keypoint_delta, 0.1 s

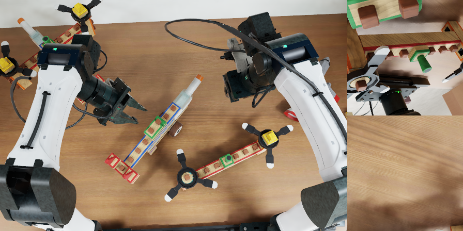R 160 657 325, -14 97 19, 95 8 29, 58. L -92 654 260, 64 76 -14, 59 -37 71, 28. Camera 893, -1 93 36, 100 1 0

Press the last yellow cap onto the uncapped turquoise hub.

R555507540515502524512502475 L500500500503498503497501497
